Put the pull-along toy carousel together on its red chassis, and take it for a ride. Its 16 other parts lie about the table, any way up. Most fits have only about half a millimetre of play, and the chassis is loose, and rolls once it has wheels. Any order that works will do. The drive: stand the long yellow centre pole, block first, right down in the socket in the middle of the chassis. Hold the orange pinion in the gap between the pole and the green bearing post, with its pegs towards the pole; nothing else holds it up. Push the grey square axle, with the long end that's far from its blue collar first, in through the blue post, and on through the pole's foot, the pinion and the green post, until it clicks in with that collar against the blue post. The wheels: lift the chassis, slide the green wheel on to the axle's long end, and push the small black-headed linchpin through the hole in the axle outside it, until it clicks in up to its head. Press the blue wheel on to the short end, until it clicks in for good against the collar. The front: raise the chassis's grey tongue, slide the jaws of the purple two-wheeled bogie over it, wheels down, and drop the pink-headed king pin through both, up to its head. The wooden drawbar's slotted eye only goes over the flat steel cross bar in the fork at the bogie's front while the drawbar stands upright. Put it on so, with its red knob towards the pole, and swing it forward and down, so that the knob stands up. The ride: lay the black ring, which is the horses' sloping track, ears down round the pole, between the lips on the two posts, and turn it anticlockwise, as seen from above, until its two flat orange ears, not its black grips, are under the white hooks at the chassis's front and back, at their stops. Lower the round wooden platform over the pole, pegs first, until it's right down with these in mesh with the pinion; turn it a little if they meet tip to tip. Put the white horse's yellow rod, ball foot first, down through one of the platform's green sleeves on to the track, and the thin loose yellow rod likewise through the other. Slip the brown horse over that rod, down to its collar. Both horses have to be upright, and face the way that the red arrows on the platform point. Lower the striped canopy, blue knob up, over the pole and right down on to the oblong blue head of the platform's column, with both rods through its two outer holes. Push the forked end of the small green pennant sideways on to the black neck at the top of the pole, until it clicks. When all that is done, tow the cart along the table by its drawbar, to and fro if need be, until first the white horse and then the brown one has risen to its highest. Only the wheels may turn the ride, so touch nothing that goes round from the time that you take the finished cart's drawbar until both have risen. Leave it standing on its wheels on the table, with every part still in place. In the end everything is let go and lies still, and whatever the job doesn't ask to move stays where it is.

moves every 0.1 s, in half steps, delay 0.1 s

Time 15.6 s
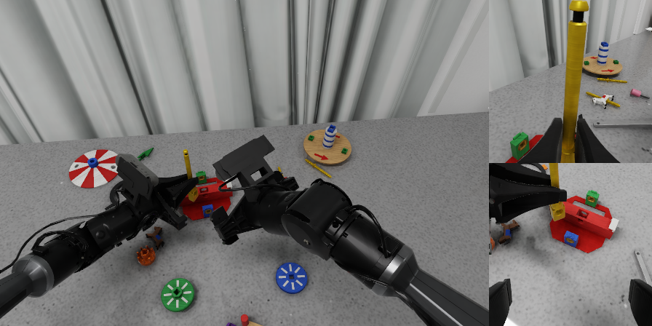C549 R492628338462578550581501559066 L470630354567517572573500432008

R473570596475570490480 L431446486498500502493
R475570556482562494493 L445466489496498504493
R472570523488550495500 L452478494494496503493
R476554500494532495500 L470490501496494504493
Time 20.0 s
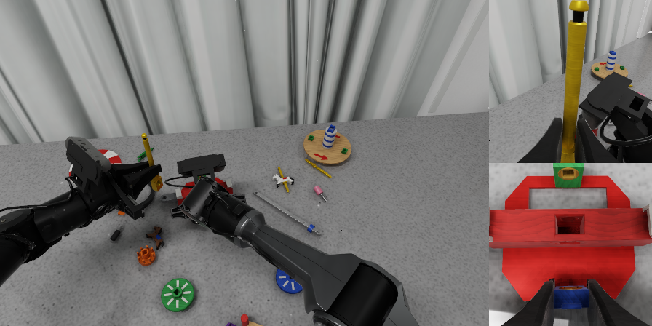C549 R481660355489587548598500522022 L459621352567519572573501432008

R500498500500500500479
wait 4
R500482500
R498468498
R511470489502478500490
R520474482504454502490
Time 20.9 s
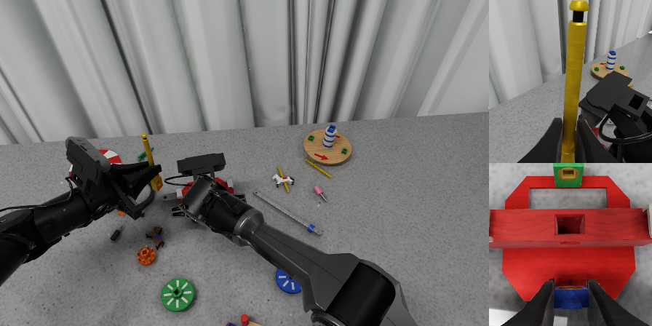C549 R481660355491588546598499522022 L459621352567519572573501432008

R524478480506438505490
R520478482506432505490
R511478485507442507490
R503478488507452509490
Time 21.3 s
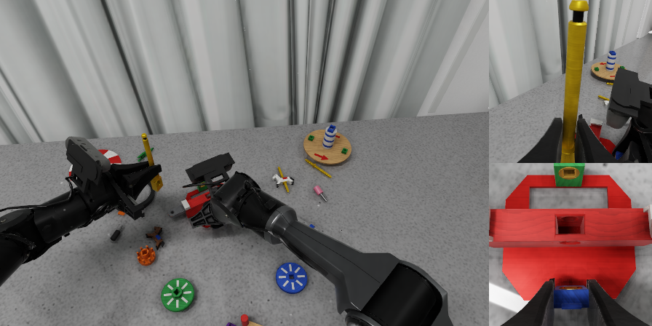C549 R488659351477589538584498554022 L459621352567519572573501432008

R497478490507460511490
R495478491505464511490
R495478493505464511490
R495478493505466513490
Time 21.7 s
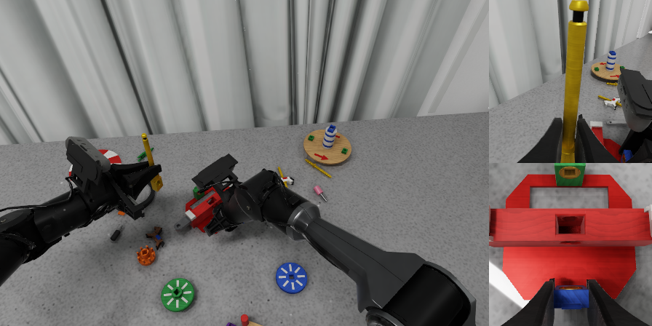C549 R490659350470590533572499569022 L459621352567519572573501432008

R495478493505466513490
R495478493505468513490
R497478490505456513490
R499478486503446512490
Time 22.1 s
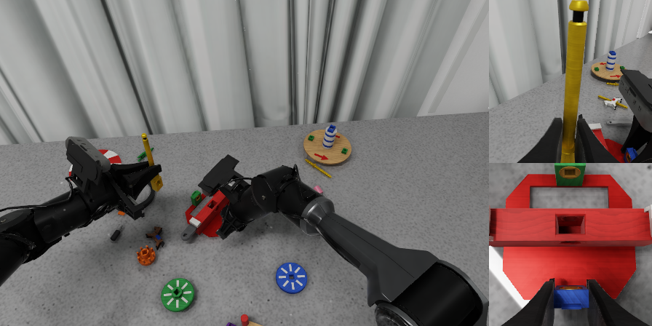C549 R493659349463589526556498583022 L459621352567519572573501432008

R493494487503460512490
R485508491501480514490
R478506494499496514490
R478502494497502514490
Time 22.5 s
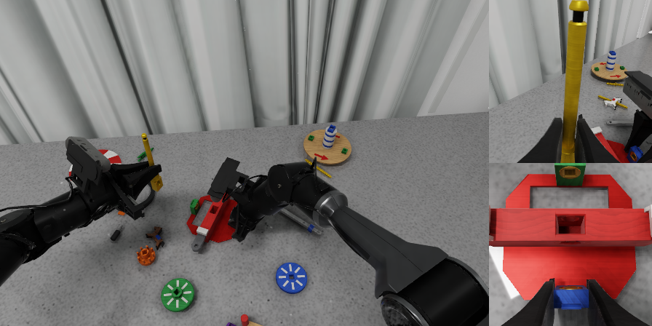C549 R495660348457588519537497593022 L459621352567519572573501432008

R481502492497502512490
R481502492495502512490
R481502492495502512490
R481502492495504512490
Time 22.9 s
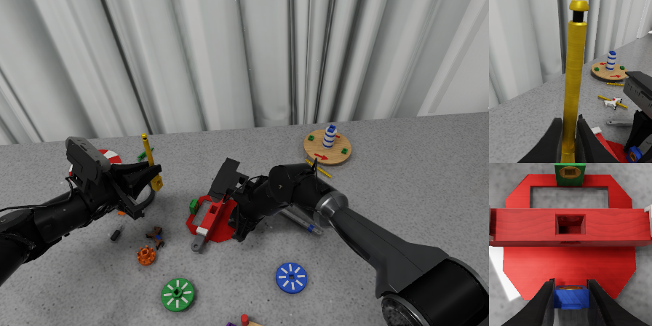C549 R494660348456588520536497593022 L459621352567519572573501432008

R484500495495504510490
R486500495497502506490
R490498497
R492498497
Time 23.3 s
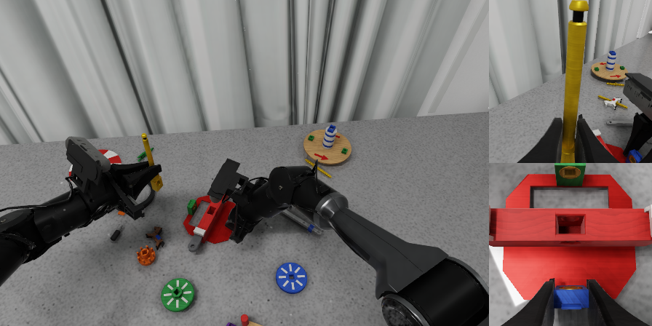C549 R493660348454587519538500593022 L459621352567519572573501432008

R496498500
hold
hold
R498498502500500500522 L530506505505500494493
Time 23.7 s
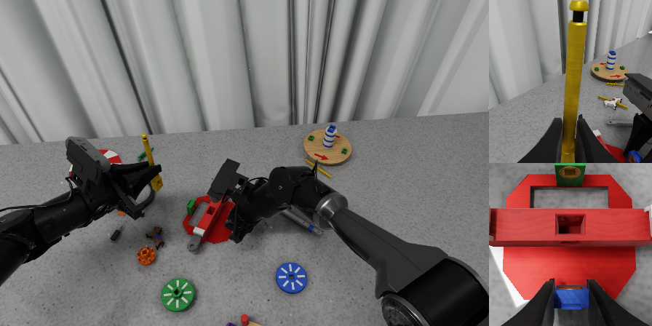C549 R493660348454587519538500592022 L459621352567519572573501432008

R498498502500500500522 L557512509509498491493
R500498502500500500517 L551516511509498493493
R517476494 L539532510502494496493
R533452489 L533540509498494498493
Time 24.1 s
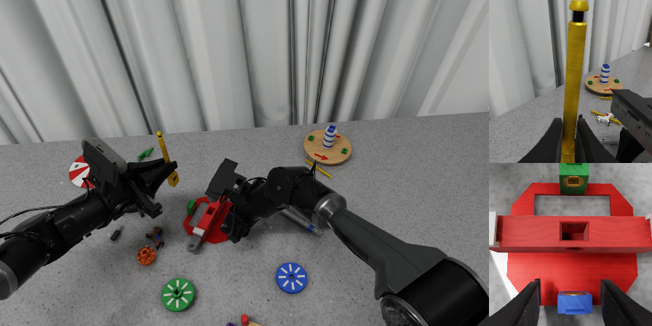C549 R492659347453586519538500593043 L467620353567511574574501433008

R544430484 L540542506498494498493
R537446487 L530534503
R527474492 L532538499
R518496496 L539542496500498502493
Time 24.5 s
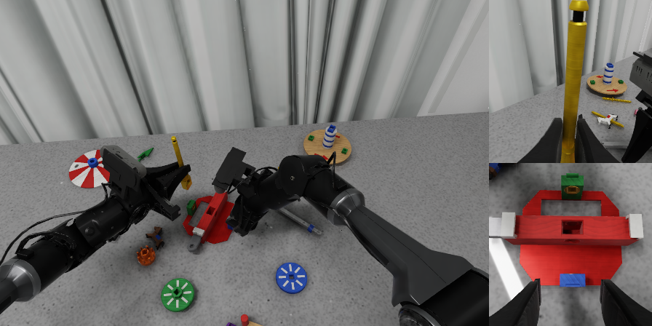C549 R495650346451585520537500593043 L472625354564511576576499436008

R514504497 L535536493
R514504497 L531536493500498504493
R510502499 L527532492
R506500499 L527530490500500504493
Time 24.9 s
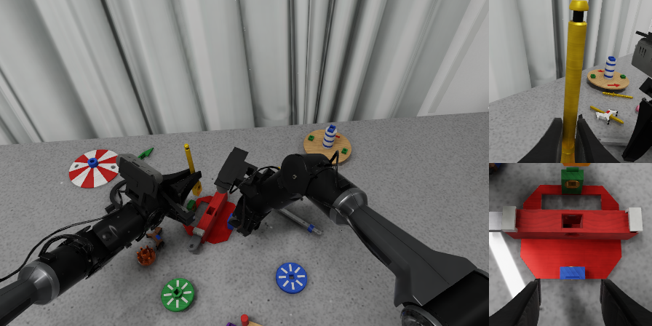C549 R497650345453586519537500593043 L477631354561514578579498439008

L525528488
L523522488
L521518488504504504493
L519514488504504504493
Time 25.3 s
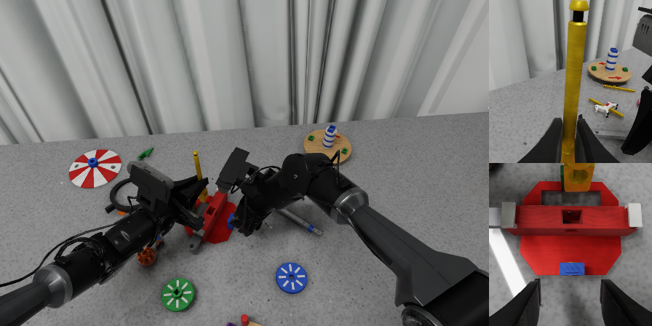C549 R497650345453586518537500593043 L479635354559516579580497440008

L519514488504504504493
L519514488504504504493
L517512488506506505493
L513508489506506505493
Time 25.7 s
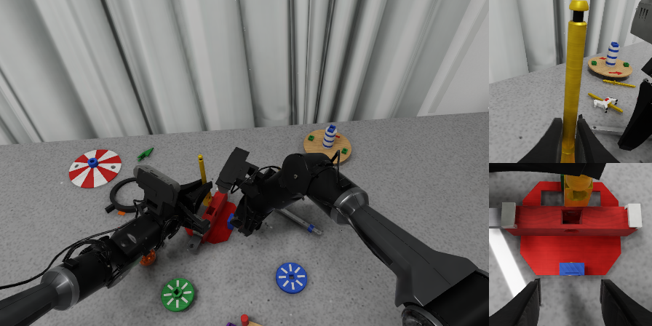C549 R497650345453586519537500593043 L481637353558518579581497441008

L511502489508506503493
L509500489508506503493
L509498489508508503493
L511498489508508503493
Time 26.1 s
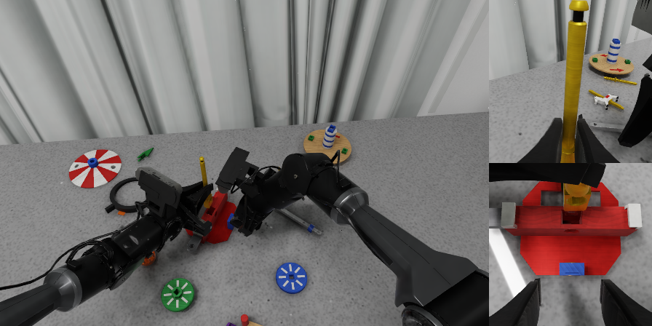C549 R497650345453586519537500593043 L481638353557519580581497442008

L511494491508508501493
L507494495506506501493
L504496496
hold
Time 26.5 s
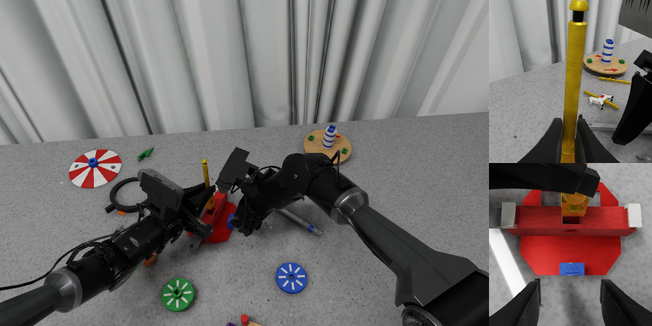C549 R497650345453586519537500593043 L483638352560517578579500439008

hold
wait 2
L498506502
L498512502
L498516502
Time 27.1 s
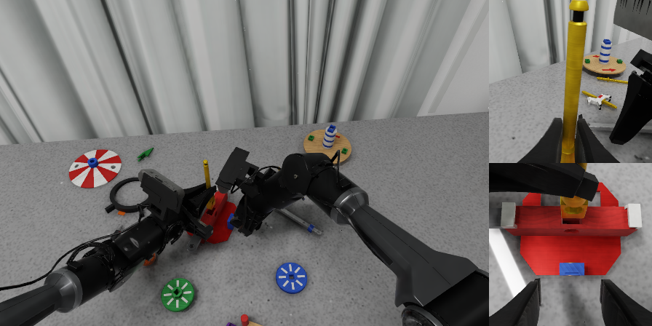C549 R497650345453586519537500593043 L483638352561517578579500439008

L496518502
L494516501498498500493
L494510503
L494504503
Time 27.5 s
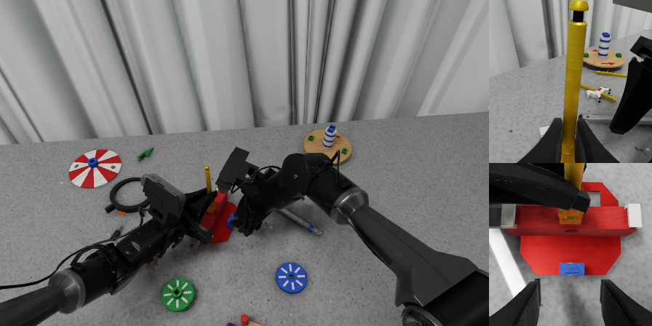C549 R497650345453586519537500593043 L483641351561518577578501438008

L496500504
L496498504
L496498504
L496498504
L496498504
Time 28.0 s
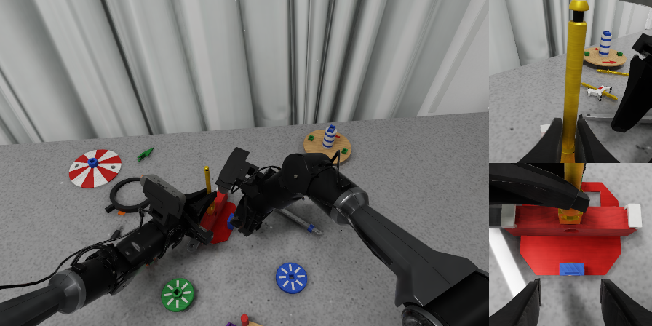C549 R497650345453586519537500593043 L483641352561518577579500438008

hold
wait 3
L500506500
L500512502
L500512502
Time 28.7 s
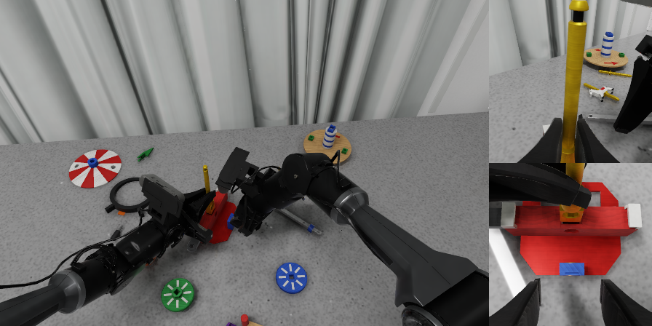C549 R497650345453586519537500593043 L482642352560518578579499439008

L500516500
L500516498
L500514498
L500516498
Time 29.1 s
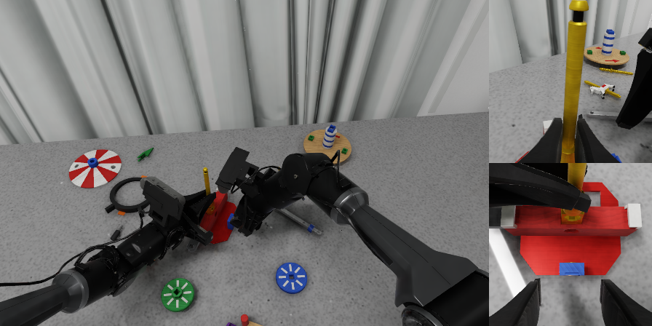C549 R497650345453586519537500593043 L482644352560517578579499439008

L500518498
L500516498
L500516498
L500518500
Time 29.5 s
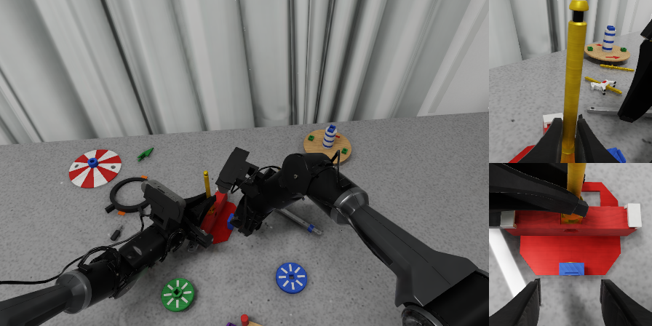C549 R497650345453586519537500593043 L482646352560518578579500439008

L500516500
L500516498
L500516498
L500512498
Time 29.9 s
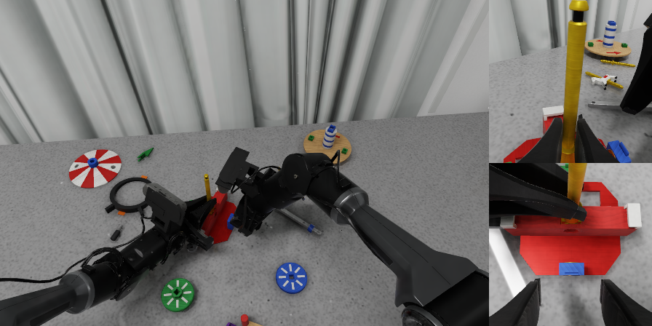C549 R497650345453586519537500593043 L482649352560518578579499439008

L500508498
hold
L500504498
L500504498
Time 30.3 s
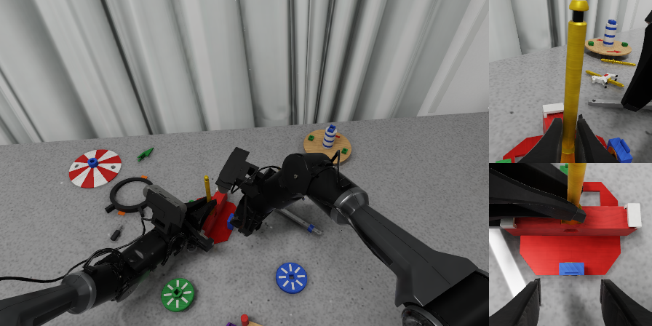C549 R497650345453586519537500593043 L482649352560517578579499439008

hold
hold
hold
R552494501502508502500 L500502500500500502527
R606486500504514504500 L500502500500500502527
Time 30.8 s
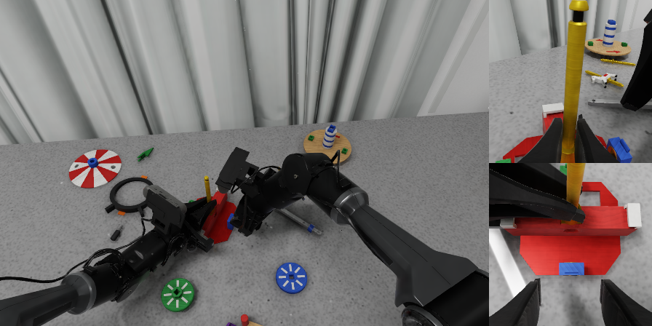C549 R498650345453586519538500592043 L482649352560517578579500439012

R643486491505520507490 L479496472500500500518
R650490484505522509490 L457490446
R641504471507522509494 L464484454
R634514462509524511500 L484480476
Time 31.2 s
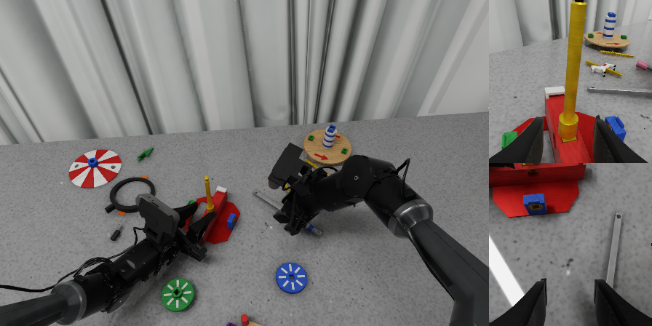C549 R525645343453583529551498586033 L477650346559519578580499440034

R610536464509524509500 L501484492
R589552470507522509500 L504490496
R553562487503518506500 L504492496
R528566499499512506500 L504492496
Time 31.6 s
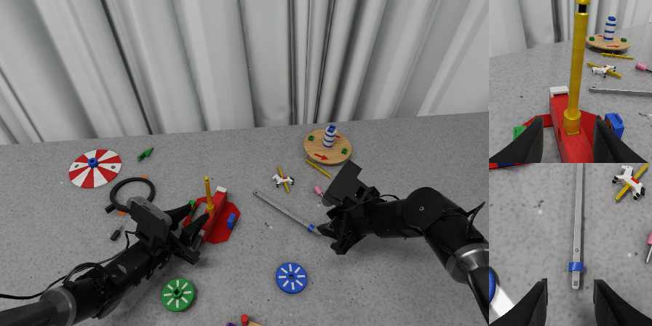C549 R540648338454579540561495579033 L476649346559518578580500440034

R510550503497508506500 L504492496
R502536502496504504500 L502494498
R498528500492502503500 L502498498
R496526498492500503500
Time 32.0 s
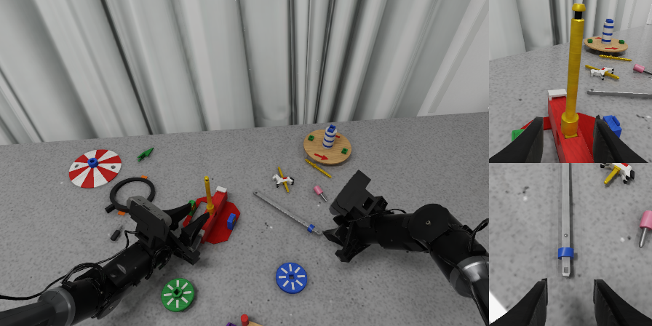C549 R543652338455578545564493576033 L477648345560517578579500439034

R496526498492500503500
R496526498492500503500
R496524498492500503500
R498518500494500501500
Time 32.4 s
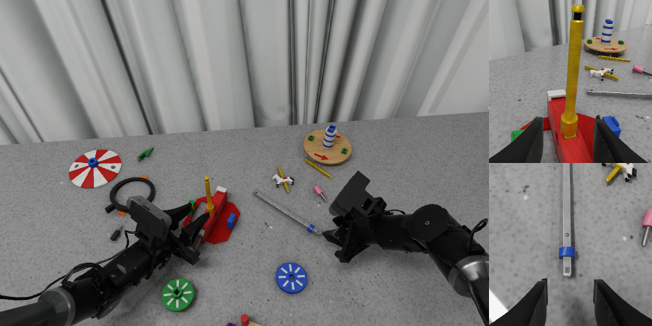C549 R543654338455578543564495576033 L477648345560517578579500439034

R500510500
R500506500
hold
hold
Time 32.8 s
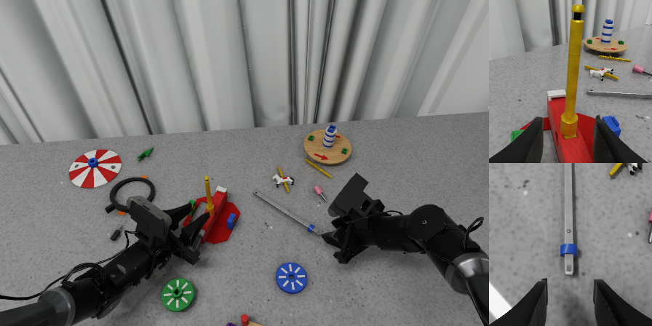C549 R543655338455578542564496576033 L477648345560517578579500439034

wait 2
R493512505
R485524513
R478530516
R476532516
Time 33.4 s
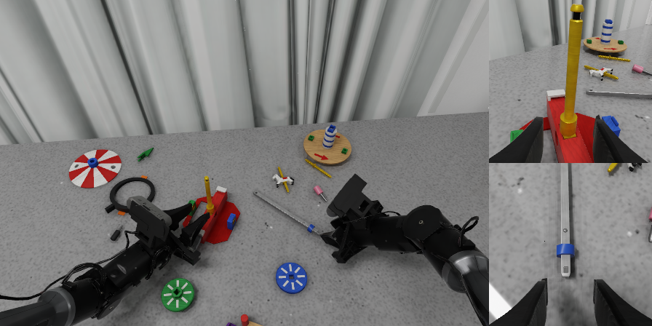C549 R542658340455579542565497576033 L477648345560517578579500439034

R479526514
R483520512
R485512507
R488506503
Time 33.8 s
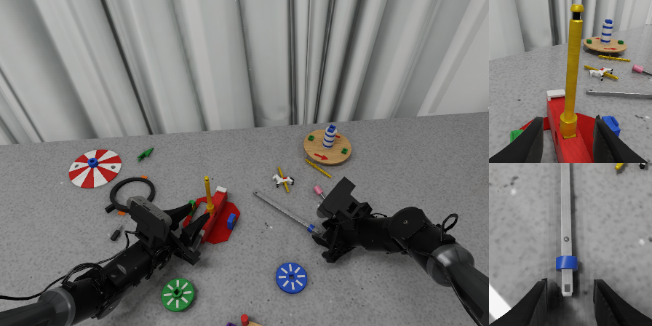C549 R539662342455579542565497576033 L477648345560517578579500439034

R490502501
R492500499
R492498497
R492496497
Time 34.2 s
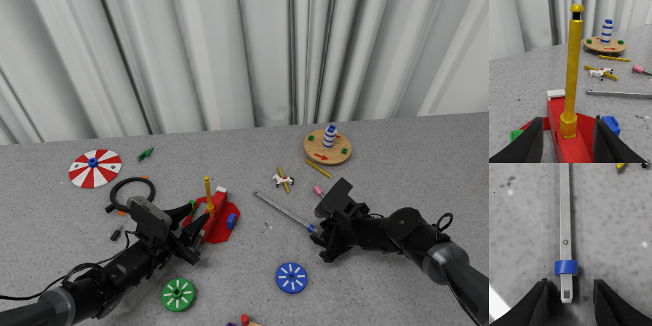C549 R539663342455579542566497575033 L477648345560517578579500439034

R494496495
R494496495
R494496497
R496496498
R498496498
hold
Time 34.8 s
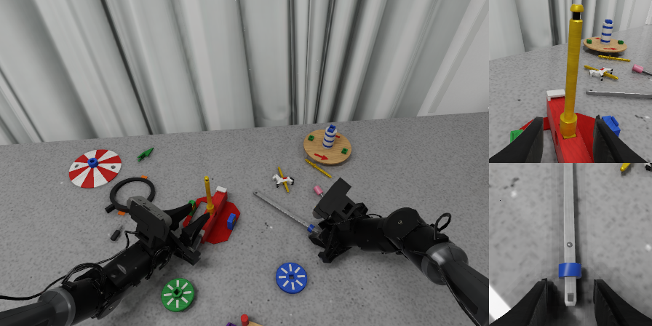C549 R538663342455579542565497576033 L477648345560517578579500439034

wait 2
R500498498500500500468
R500498500500500500468
R500498500500500500483
R500498500500500500494
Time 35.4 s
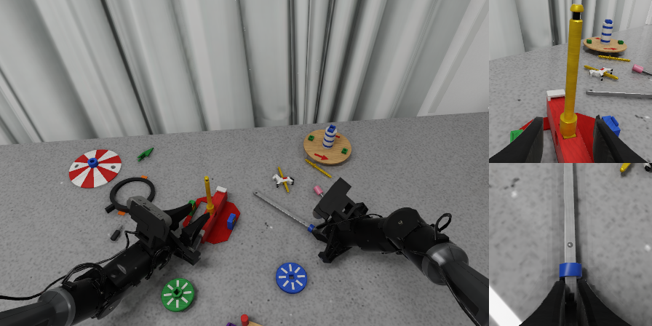C549 R538663342455579542565496576008 L477648345560517578579500439034

R500498500500500500494
R500500500500500500494
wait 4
R500470502 L484456503496492504500
R500440502 L467412507491486505500
